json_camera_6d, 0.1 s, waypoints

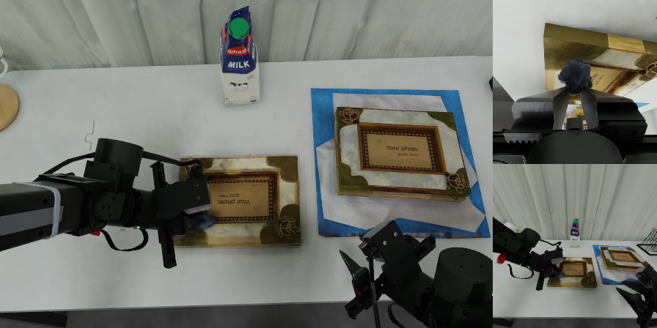R 175 136 634, -49 -34 80, -81 52 -27, 42. L -83 91 673, 62 20 76, -20 -89 40, 13. Camera 702, -2 -44 -90
{"right": {"position": [0.175, 0.136, 0.634], "rotation": [0.324, 0.779, 0.536, -0.807, 0.523, -0.273], "gripper": 0.042}, "left": {"position": [-0.083, 0.091, 0.673], "rotation": [-0.756, 0.401, 0.518, -0.199, -0.894, 0.402], "gripper": 0.013}}

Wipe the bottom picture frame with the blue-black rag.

{"right": {"position": [0.171, 0.127, 0.628], "rotation": [0.330, 0.740, 0.587, -0.787, 0.559, -0.262], "gripper": 0.041}, "left": {"position": [-0.106, 0.109, 0.669], "rotation": [-0.751, 0.386, 0.535, -0.183, -0.901, 0.392], "gripper": 0.000}}
